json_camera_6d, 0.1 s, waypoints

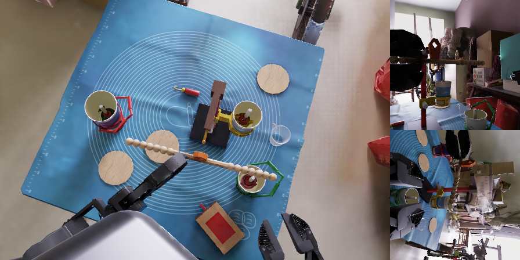R 168 188 725, -32 -83 45, 94 -32 9, 31. L -29 61 719, 77 -63 11, 1 18 98, 11. Camera 941, 0 -28 -96
{"right": {"position": [0.168, 0.188, 0.725], "rotation": [-0.066, -0.459, -0.886, 0.944, -0.317, 0.094], "gripper": 0.031}, "left": {"position": [-0.029, 0.061, 0.719], "rotation": [0.642, 0.753, -0.145, 0.013, 0.179, 0.984], "gripper": 0.011}}

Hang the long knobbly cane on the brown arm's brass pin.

{"right": {"position": [0.167, 0.189, 0.725], "rotation": [-0.066, -0.463, -0.884, 0.945, -0.313, 0.094], "gripper": 0.030}, "left": {"position": [-0.025, 0.057, 0.721], "rotation": [0.639, 0.756, -0.142, 0.018, 0.170, 0.985], "gripper": 0.000}}
